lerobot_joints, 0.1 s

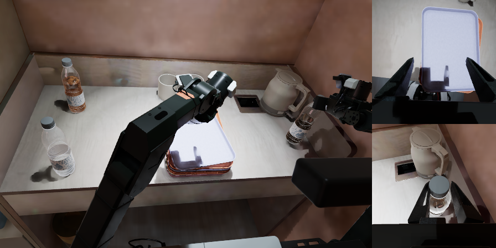R joints -14 108 -65 -14 -1 -1, 465 -438 244, 87 -21 -45, -23 -97 0, 31. L joints -47 121 -117 57 27 -49, 377 64 232, 65 6 -75, 17 -98 7, 90. Camera -123 189 719, 68 -18 -71, -11 -98 14
{"right_j1.pos": -13.8, "right_j2.pos": 108.0, "right_j3.pos": -64.5, "right_j4.pos": -13.6, "right_j5.pos": -1.1, "right_j6.pos": -0.9, "right_grip.pos": 31, "left_j1.pos": -47.2, "left_j2.pos": 120.9, "left_j3.pos": -117.3, "left_j4.pos": 57.2, "left_j5.pos": 27.3, "left_j6.pos": -48.9, "left_grip.pos": 90}

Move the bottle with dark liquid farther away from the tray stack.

{"right_j1.pos": -13.7, "right_j2.pos": 107.4, "right_j3.pos": -64.8, "right_j4.pos": -13.9, "right_j5.pos": -1.3, "right_j6.pos": -1.0, "right_grip.pos": 20, "left_j1.pos": -47.2, "left_j2.pos": 120.9, "left_j3.pos": -117.3, "left_j4.pos": 57.2, "left_j5.pos": 27.3, "left_j6.pos": -48.9, "left_grip.pos": 90}
